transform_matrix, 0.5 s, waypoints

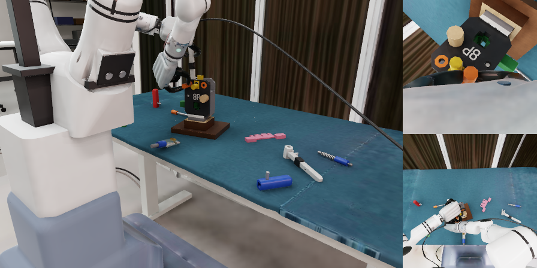R 401 65 171, 77 -17 -61, -33 72 -61, 15, tips -8 100 115, -25 114 146, -24 69 86, -40 74 73, -55 78 62. L 448 85 264, 68 16 -72, 27 -96 4, 21, tips -13 96 117, 3 117 149, 10 72 83, 28 75 80, 45 79 71. Camera -314 -648 377, 70 63 -35, 67 -74 0
right matrix: -0.546 -0.328 0.771 0.401 -0.671 0.722 -0.167 0.065 -0.502 -0.609 -0.614 0.171; gripper: 0.015; thumb: -0.008 0.100 0.115; index: -0.025 0.114 0.146; middle: -0.024 0.069 0.086; ring: -0.040 0.074 0.073; little: -0.055 0.078 0.062
left matrix: 0.685 0.267 0.678 0.448 0.217 -0.963 0.160 0.085 0.695 0.037 -0.718 0.264; gripper: 0.021; thumb: -0.013 0.096 0.117; index: 0.003 0.117 0.149; middle: 0.010 0.072 0.083; ring: 0.028 0.075 0.080; little: 0.045 0.079 0.071

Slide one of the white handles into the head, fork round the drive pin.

right matrix: -0.543 -0.322 0.776 0.400 -0.671 0.722 -0.170 0.064 -0.505 -0.613 -0.608 0.171; gripper: 0.000; thumb: -0.008 0.100 0.116; index: -0.025 0.114 0.147
left matrix: 0.679 0.272 0.681 0.450 0.219 -0.962 0.165 0.087 0.700 0.037 -0.713 0.265; gripper: 0.028; thumb: -0.013 0.097 0.117
